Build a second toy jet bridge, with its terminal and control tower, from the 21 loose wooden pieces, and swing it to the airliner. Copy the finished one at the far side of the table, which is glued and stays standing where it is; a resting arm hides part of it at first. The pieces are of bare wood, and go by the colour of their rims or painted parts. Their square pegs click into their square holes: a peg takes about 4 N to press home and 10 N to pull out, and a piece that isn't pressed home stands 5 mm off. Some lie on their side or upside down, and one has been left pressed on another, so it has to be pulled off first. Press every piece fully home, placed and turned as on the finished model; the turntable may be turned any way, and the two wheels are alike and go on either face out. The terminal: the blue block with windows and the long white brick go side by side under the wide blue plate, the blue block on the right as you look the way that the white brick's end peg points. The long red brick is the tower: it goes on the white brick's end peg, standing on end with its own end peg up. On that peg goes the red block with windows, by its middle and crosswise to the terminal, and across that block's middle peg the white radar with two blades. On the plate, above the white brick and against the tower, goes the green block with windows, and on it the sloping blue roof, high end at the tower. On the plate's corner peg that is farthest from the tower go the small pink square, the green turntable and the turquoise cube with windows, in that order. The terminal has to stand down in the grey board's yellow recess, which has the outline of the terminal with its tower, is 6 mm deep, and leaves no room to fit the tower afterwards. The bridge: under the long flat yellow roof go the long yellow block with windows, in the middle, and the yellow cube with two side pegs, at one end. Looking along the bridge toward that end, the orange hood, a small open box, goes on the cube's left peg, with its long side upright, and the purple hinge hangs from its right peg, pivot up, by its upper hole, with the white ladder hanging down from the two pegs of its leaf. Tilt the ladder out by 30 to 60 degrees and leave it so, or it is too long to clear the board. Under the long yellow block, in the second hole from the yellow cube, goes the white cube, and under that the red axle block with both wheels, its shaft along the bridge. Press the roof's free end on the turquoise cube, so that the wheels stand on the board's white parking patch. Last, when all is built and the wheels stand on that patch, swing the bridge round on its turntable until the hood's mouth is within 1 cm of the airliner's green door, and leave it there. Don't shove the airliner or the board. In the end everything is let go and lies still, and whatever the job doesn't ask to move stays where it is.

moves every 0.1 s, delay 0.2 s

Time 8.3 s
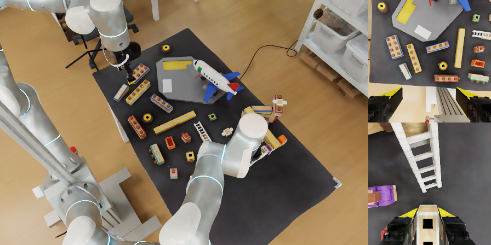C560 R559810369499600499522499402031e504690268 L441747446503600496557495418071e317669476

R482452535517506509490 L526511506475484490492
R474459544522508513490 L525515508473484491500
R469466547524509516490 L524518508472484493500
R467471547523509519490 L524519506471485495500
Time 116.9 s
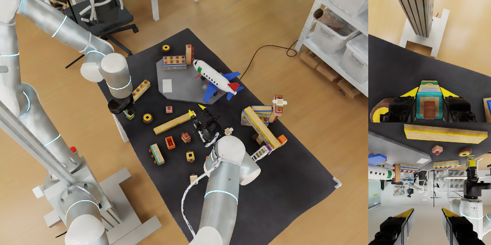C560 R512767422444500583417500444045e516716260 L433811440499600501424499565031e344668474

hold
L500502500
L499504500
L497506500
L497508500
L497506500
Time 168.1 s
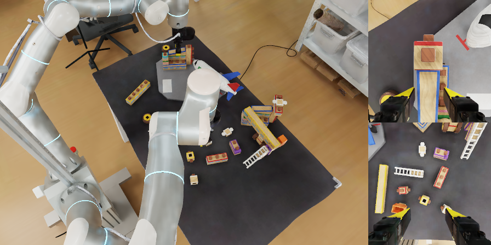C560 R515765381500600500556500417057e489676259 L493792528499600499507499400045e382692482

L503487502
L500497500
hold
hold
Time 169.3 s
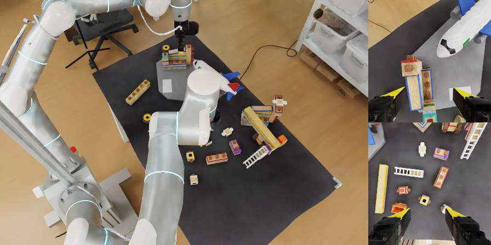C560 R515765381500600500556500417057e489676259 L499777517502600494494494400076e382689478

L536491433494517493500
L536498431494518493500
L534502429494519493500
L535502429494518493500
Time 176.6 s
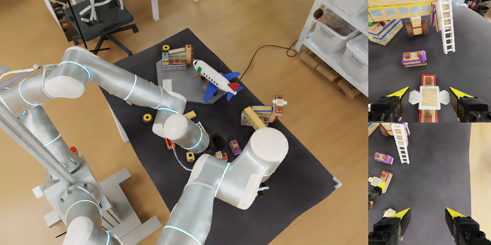C560 R556765330500600500556500417057e479683230 L541803381549586509519500402063e409692409

L498505501
L499504501
L500504502
L500503502
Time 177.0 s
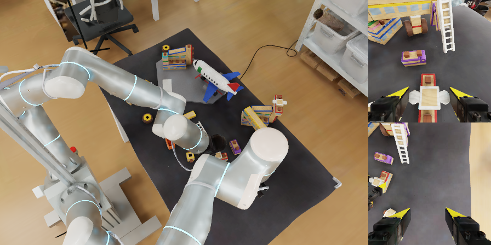C560 R556765330500600500556500417057e479683230 L540804381549586509519500402063e409692409

L500502503
L500501502
L499501502
hold
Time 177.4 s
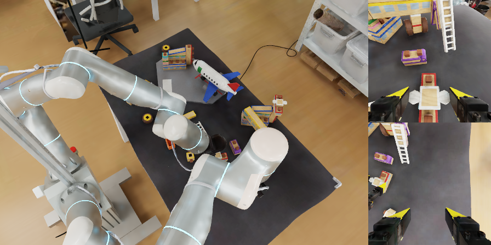C560 R556765330500600500556500417057e479683230 L540804381549586509519500402063e409693409

L499501501
L500502500
L500503500
L500503500
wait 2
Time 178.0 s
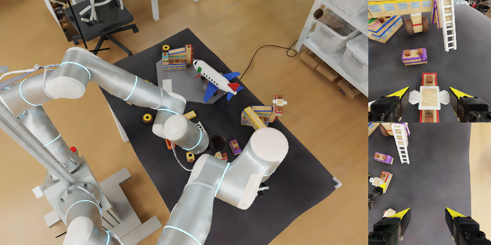C560 R556765330500600500556500417057e479683230 L540805381549587509519500402063e409693409

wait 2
L500503500
L499507500
L497511500500500501490
L496514500
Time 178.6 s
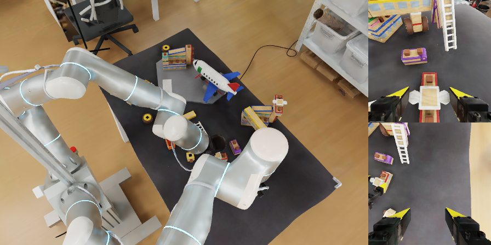C560 R556765330500600500556500417057e479683230 L540806381550586509519500402063e410693409

L496511501
L496508501
L496508501
L496508501
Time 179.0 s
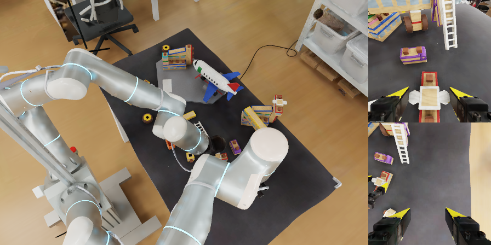C560 R556765330500600500556500417057e479683230 L540807381550586509519500402063e410694409

L498503501
L500499500500500501490
hold
hold
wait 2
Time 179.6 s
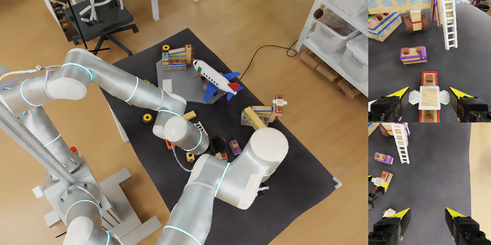C560 R556765330500600500556500417057e479683230 L540807381549587509519500402063e410693409

L499481500
L499462500
L496454521498493500490
L492457541497487501490
L486469563498483502490
L483475572498480502490
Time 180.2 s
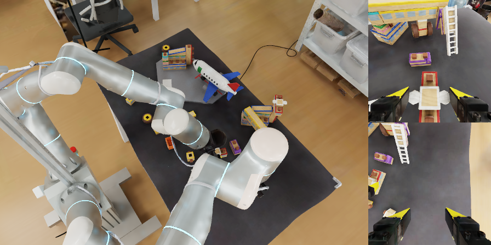C560 R556765330500600500556500417057e479683230 L538796388545588511527498404063e405687412

L485481561499484502490
L489484548500488502490
L491487538500490501490
L492488536500490501490
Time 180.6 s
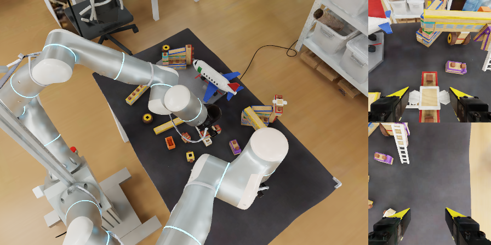C560 R556765330500600500556500417057e479683230 L532789411538591519549498413063e399679417

L491489537500490501490
L492488537500490500490
L491489537500490500490
L490489537500490501490
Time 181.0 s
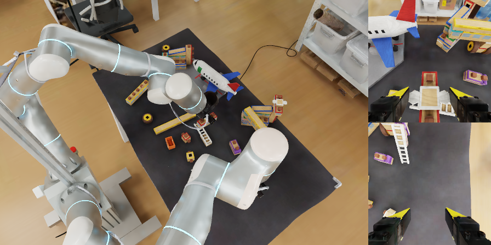C560 R556765330500600500556500417057e479683230 L528786425534591523560498420063e396676420

L490489537500489501490
L492488537500489500490
L493487537501490500490
L492487538501490500490
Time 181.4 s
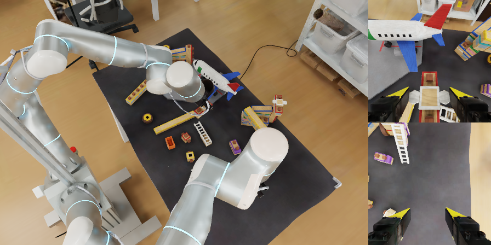C560 R556765330500600500556500417057e479683230 L524783439528592527572499430063e393674422

L488485552501485500490
L485482566501481500490
L487483562502484499490
L490486550502488499490
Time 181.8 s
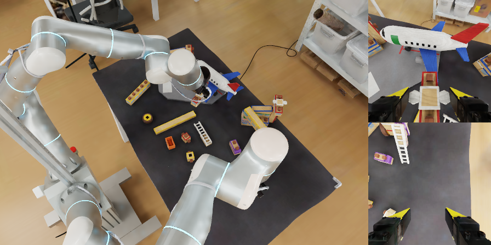C560 R556765330500600500556500417057e479683230 L519779456521592533584501446063e391673424

L491490540502489500490
L492489538502489500490
L492489538502490499490
L492490538502490499490
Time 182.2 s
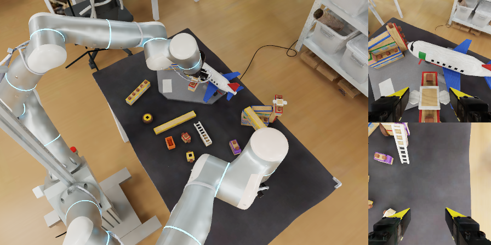C560 R556765330500600500556500417057e479683230 L515775473515591538592502460063e391672427

L491490539502490500490
L492489539502490499490
L488486553503485498490
L483484567504481499490
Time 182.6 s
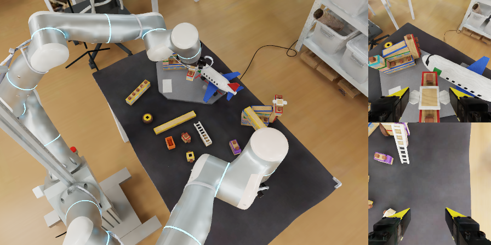C560 R556765330500600500556500417057e479683230 L511772487510591541596502473063e391673429

L485485563505484499490
L490488549504488499490
L491492539503490499490
L492491538504490499490
